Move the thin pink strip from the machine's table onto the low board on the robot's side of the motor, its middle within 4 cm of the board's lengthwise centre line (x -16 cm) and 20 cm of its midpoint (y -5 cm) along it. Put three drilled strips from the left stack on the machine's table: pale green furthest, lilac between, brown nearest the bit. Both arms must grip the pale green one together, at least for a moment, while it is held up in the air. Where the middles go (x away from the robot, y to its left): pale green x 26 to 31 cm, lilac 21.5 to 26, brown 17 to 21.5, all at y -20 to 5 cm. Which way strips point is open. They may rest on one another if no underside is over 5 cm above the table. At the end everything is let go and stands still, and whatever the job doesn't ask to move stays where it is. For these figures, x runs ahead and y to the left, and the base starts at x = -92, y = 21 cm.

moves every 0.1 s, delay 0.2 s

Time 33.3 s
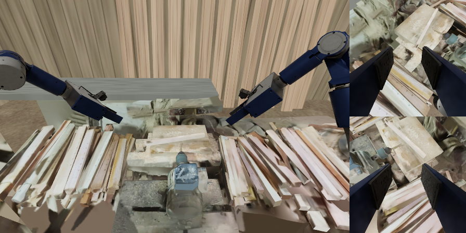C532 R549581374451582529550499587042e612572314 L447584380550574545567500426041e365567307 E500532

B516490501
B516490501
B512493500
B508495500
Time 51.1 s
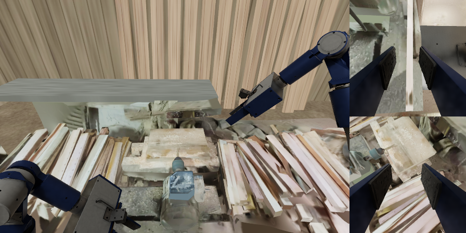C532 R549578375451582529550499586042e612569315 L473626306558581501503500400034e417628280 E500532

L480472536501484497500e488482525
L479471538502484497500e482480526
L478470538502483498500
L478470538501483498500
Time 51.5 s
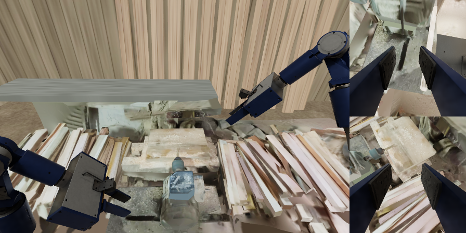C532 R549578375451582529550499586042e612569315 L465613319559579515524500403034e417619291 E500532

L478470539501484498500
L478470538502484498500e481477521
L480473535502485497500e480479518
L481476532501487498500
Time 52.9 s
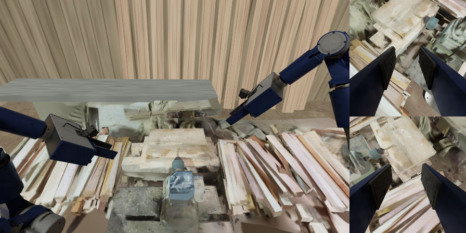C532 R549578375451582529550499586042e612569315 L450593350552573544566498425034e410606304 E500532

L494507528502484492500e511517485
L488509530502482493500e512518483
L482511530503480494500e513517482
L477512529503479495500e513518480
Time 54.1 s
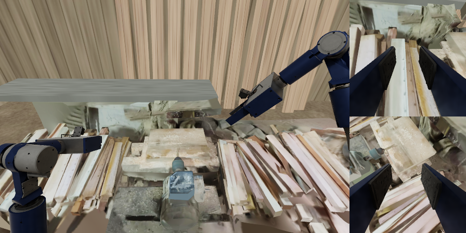C532 R549578375451582529550499586042e612569315 L421606379507555583600492497034e425625281 E500532

L476505497502490505500e507505486
L483504497501493504500e505503491
L490502498501497502500e503502495
L496501499e501501498
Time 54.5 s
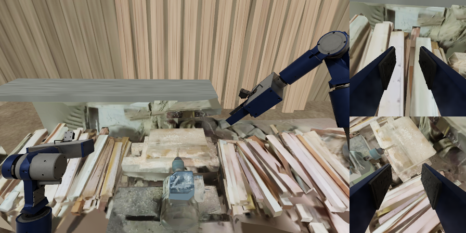C532 R549578375451582529550499586042e612569315 L409609378489552585599499514034e428627275 E500532

hold
hold
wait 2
L501501500500499500512
L502503501500499500512
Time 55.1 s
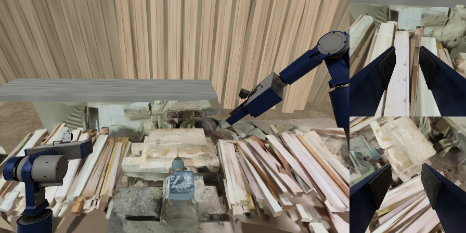C532 R549578375451582529550499586042e612569315 L407609378487552585599500515034e429628274 E500532

L502503501
L502503501
L501502501
L501502501
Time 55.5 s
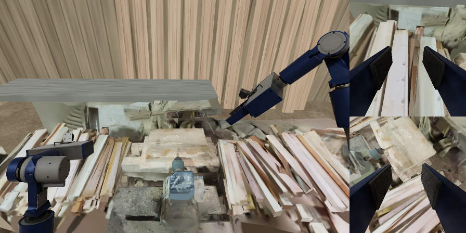C532 R549578375451582529550499586042e612569315 L408610378486551585599500516045e430628273 E500532

L502503501
L501504501
L500504500
L500505500
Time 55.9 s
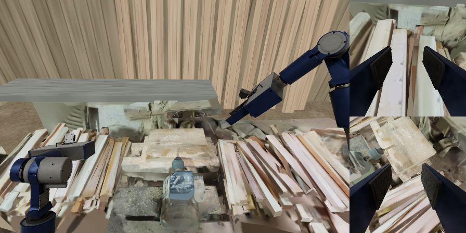C532 R549578375451582529550499586042e612569315 L408611379486551585599500516045e430628272 E500532

L500505500
L500502500
L500502500
L500504500
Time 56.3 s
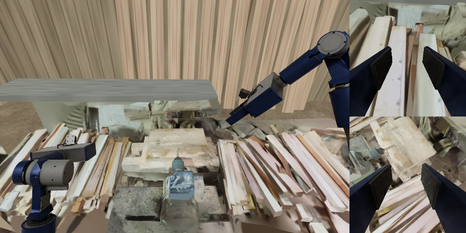C532 R549578375451582529550499586042e612569315 L409613379486551585599500516045e430629271 E500532

L500503500
L500500500
hold
hold
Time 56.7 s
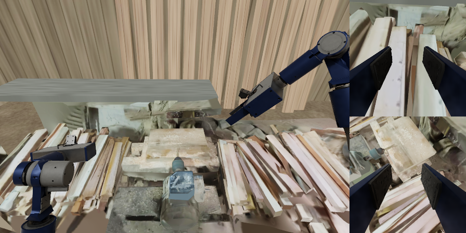C532 R549578375451582529550499586042e612569315 L409613379486550585599500516045e430629270 E500532

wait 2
L503501500
L505502501
L507502501
L508502501
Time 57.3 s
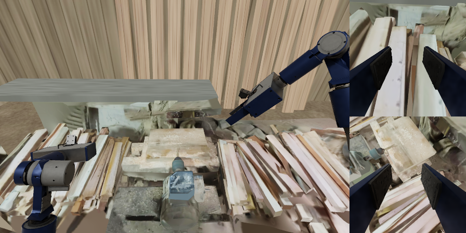C532 R549578375451582529550499586042e612569315 L409613379485550585599501516045e430629270 E500532

L509502501
L508501501
L505497501
L502494500
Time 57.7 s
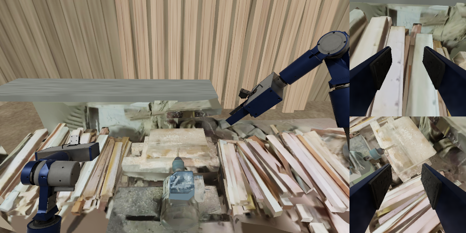C532 R549578375451582529550499586042e612569315 L412613380486550585599501516046e431629270 E500532

L499494497
L497495494
L496497494
L496497495
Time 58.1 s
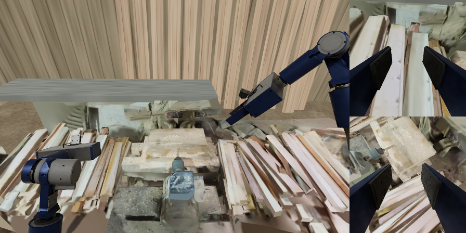C532 R549578375451582529550499586042e612569315 L413612379486552584599500516046e432628271 E500532

L497497495
L498497496
L498498497
L498499497
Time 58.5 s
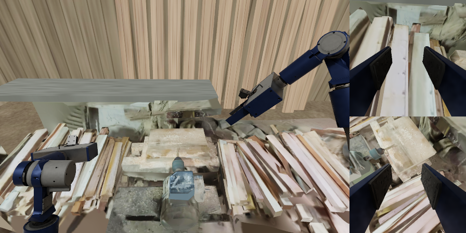C532 R549578375451582529550499586042e612569315 L411611376486552585599499516046e432629270 E500532

L498499496501501501500
L498499496
L498500497500501500500
L498499497
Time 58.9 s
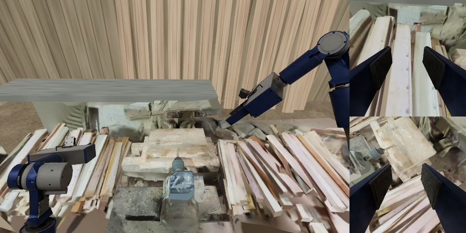C532 R549578375451582529550499586042e612569315 L410611375486551585599500516046e432629269 E500532

L498499496500501500500
L498499497
L498499497500501501500
L498499496500502501500
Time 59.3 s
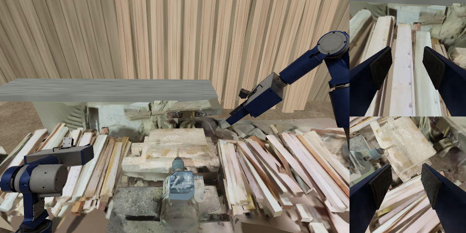C532 R549578375451582529550499586042e612569315 L410611373488551585599499515046e431630269 E500532

L498499496
L499500498
hold
hold
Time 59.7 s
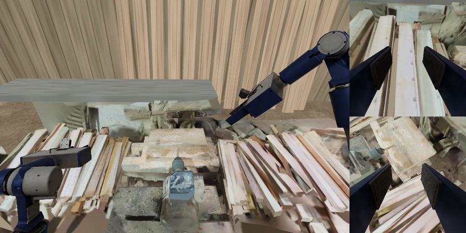C532 R549578375451582529550499586042e612569315 L409611372489551585599500513046e430630269 E500532

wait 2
L499501501
L499503501500498500500
L500503500
L500503500500499500500
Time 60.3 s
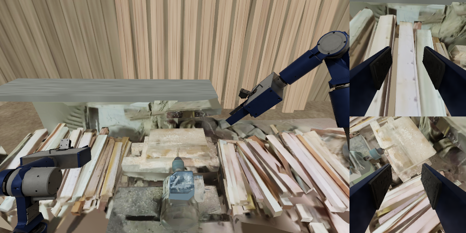C532 R549578375451582529550499586042e612569315 L409611372488551585599500514046e430630268 E500532

L499504500500498499500
L499503500
L500503500
L501504501
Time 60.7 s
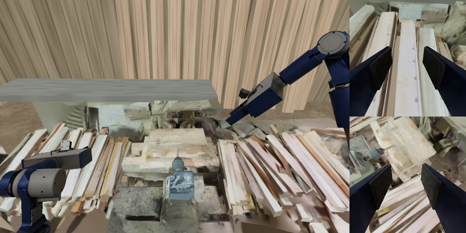C532 R549578375451582529550499586042e612569315 L408613372486551585599500516046e431631266 E500532

L500503500
L500502500
L500503500
L500503500
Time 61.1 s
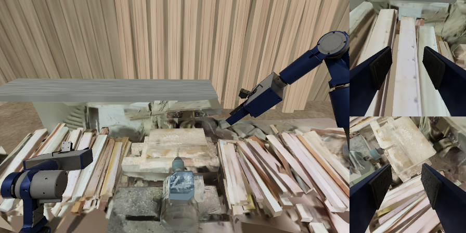C532 R549578375451582529550499586042e612569315 L409614372486551585599499516046e431631265 E500532

L500503500
L500504500
L500503500
L500502500
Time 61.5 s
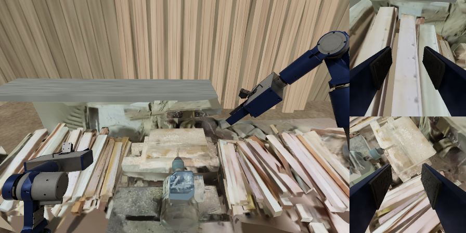C532 R549578375451582529550499586042e612569315 L409615372486551585599499516046e431631264 E500532

L500503500
L500503500
L500503500
L500504500
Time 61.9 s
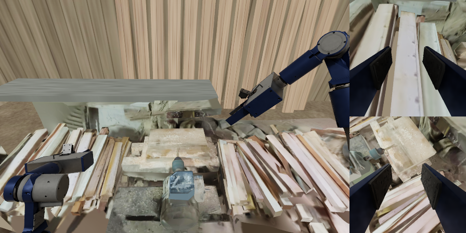C532 R549578375451582529550499586042e612569315 L408617372486551585599499516046e430632263 E500532

L500503500
hold
hold
hold
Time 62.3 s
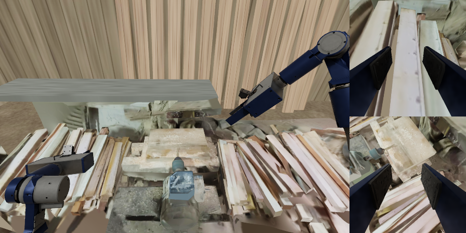C532 R549578375451582529550499586042e612569315 L408618372486551585599499516046e430632262 E500532

hold
L500500500500500500460
L500500500500500500460
L500500500500500500467
L500500500500500500468
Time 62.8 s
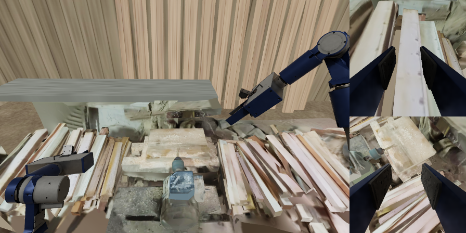C532 R549578375451582529550499586042e612569315 L408618372486551585599499516033e430632262 E500532

L500500500500500500468
L500500500500500500468
L500487500
L500475500
L504464503
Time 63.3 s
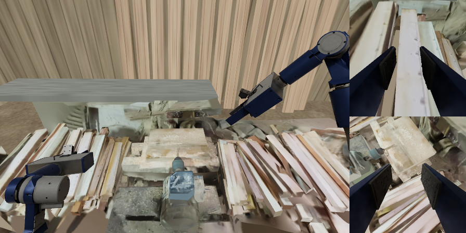C532 R549578375451582529550499586042e612569315 L408617372486552584599499516033e430632263 E500532

L508457505
L516463510499506501490
L523472514498512501490
L529473518497514500490
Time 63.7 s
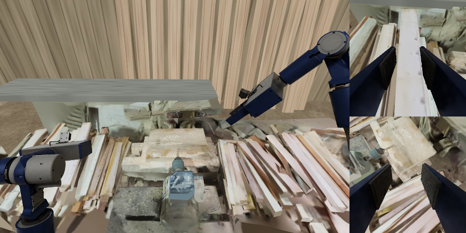C532 R549578375451582529550499586042e612569315 L411603373488553584599500514033e433625277 E500532

L534472521497515500490
L536470522498516500490
L535472521497515500490
L534472521497515500490
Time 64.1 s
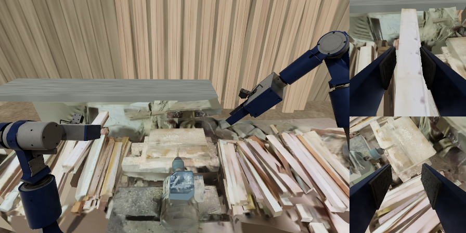C532 R549578375451582529550499586042e612569315 L424592381506557582600501492033e434613292 E500532

L535471521498515501490
L532474519498514501490
L529477517497512500490
L515486509499506500490
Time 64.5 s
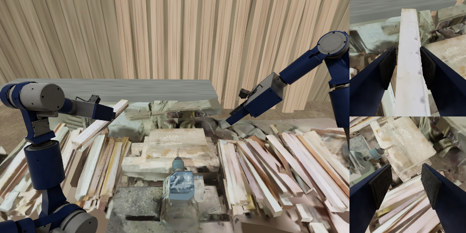C532 R549578375451582529550499586042e612569315 L439581389523561576595501470033e434599304 E500532

L503494502
hold
hold
hold
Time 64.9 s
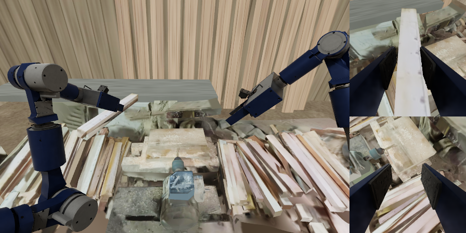C532 R549578375451582529550499586042e612569315 L445576393529562573593500462033e434592308 E500532

L503501501500502501490e500499501
L510505506500506502490e498498502
L519510512499511504490e497497503
L528514516499515506490e496494504
L535519517499518507490e495494504
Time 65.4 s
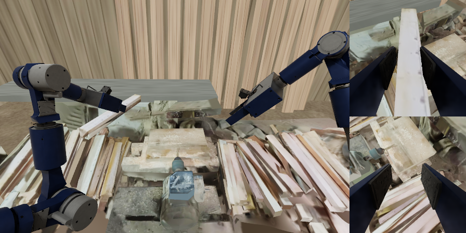C532 R549578375451582529550499586042e612569315 L448578395533563570590503456033e434592308 E500532

L539525516499521506490e494494505
L541529514499522503490e494493505
L542531512498521501490e493492505
L540532508498520499490e492491506
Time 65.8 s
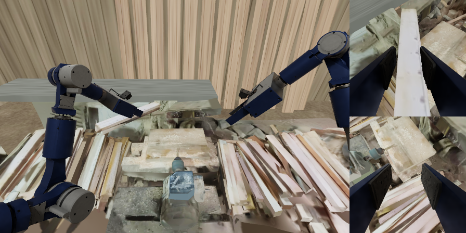C532 R549578375451582529550499586042e612569315 L464588401546567558572510432033e431589310 E500532

L536531505498519497490e493492505
L533530502498516495490e493491505
L528525501499512494490e494493504
L522523500498510494490e495493504
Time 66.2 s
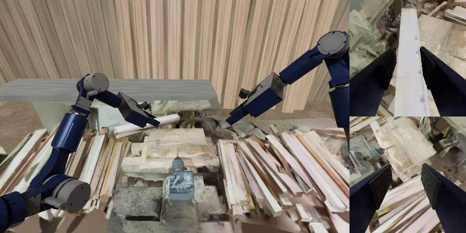C532 R549578375451582529550499586042e612569315 L481603404562568539549506413033e428585312 E500532

L516518499498507495490e495493504
L511513499499504496490e497496502
L506507500500502497490e498498501
L502501500e499498501
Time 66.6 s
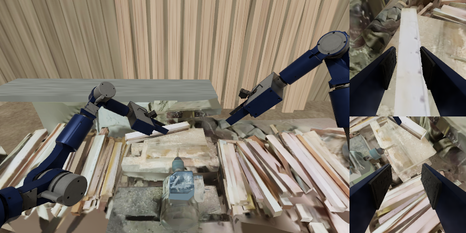C532 R549578375451582529550499586042e612569315 L490612404572563529537500407033e426583314 E500532

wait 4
L500502500
L500504500
L500503500
L500503500
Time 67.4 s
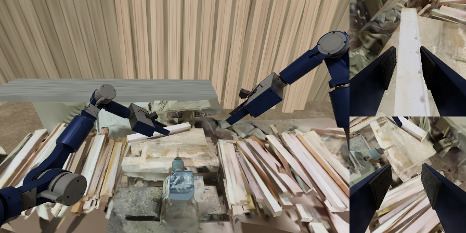C532 R549578375451582529550499586042e612569315 L491613404573562528536500407033e426583314 E500532

L500504500
L500502500
L500502500
L500504500
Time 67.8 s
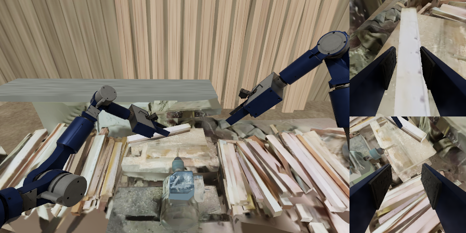C532 R549578375451582529550499586042e612569315 L491614404573562528536500407033e426583314 E500532

L500503500
L500503500
L500504500
L500503500
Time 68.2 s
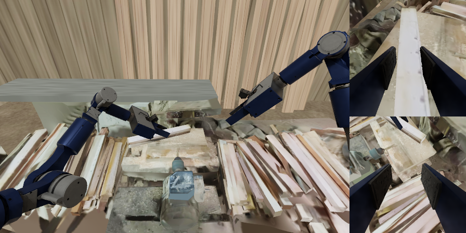C532 R549578375451582529550499586042e612569315 L491616404573562528536500407033e426584313 E500532

L500503500
L500503500
L500502500e495500502
L500503500e495500501
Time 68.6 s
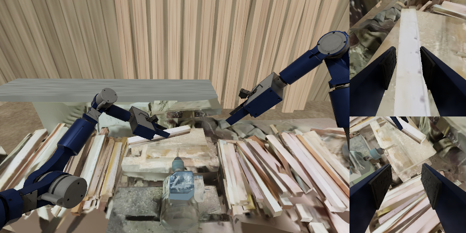C532 R549578375451582529550499586042e612569315 L491617404574561528536501407032e426584313 E500532

L500504500
L500500500
L500500500
hold
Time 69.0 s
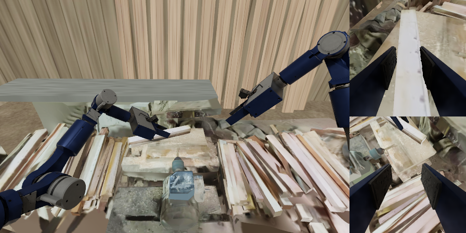C532 R549578375451582529550499586042e612569315 L491617405574561529536501407032e425585313 E500532

hold
L500501500500500500514
L500501500500500500511
L500501500500500500507
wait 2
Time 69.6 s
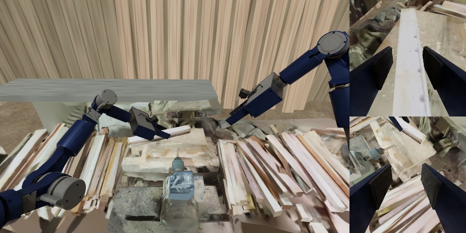C532 R549578375451582529550499586042e612569315 L491617405574561529536500407043e425585313 E500532

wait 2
L498485499
L497471498
L493472496501494500500
L489478493501488499500
L487486489500485499500
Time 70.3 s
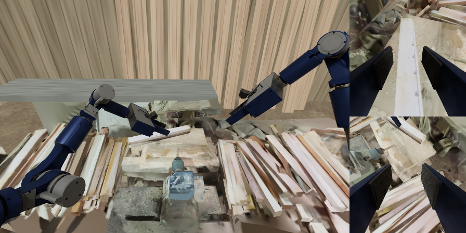C532 R549578375451582529550499586042e612569315 L490610404573561530538501407042e425585313 E500532

L484487489501483499500
L483487489502483498500
L482488488501483498500
L482486488501482499500
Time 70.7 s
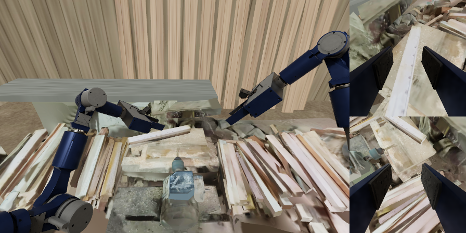C532 R549578375451582529550499586042e612569315 L483602400565559548559501419042e431597306 E500532

L482485488501482499500
L482484487501483498500
L482486487501483498500
L490493493501490499500
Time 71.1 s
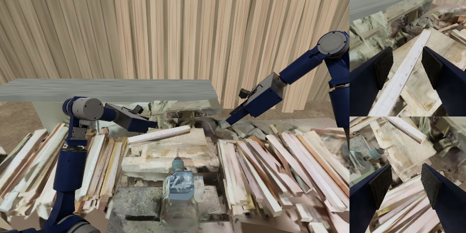C532 R549578375451582529550499586042e612569315 L475596395551557565579500438042e438604298 E500532

L498498498
hold
hold
hold
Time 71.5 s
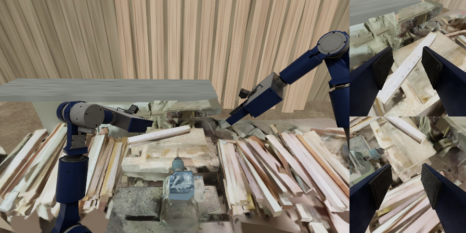C532 R549578375451582529550499586042e612569315 L472593392543556571585500448042e442606294 E500532

L495503499500498501500e499502499
L483510496499494502500e496509494
L467519490499489504500e493518487
L454525482499484504500e491526480
L447528473498481503500e489530473
